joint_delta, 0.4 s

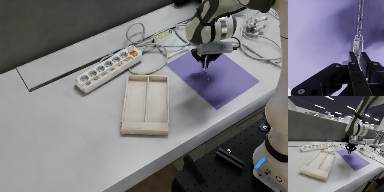R joints -5 29 -8 -129 9 156 10, 509 -136 43, -2 -2 -100, 51 86 -2, 13. Camera -228 680 1115, 53 -35 -77, -56 -83 0

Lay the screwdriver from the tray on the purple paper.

R473541523533519515472487
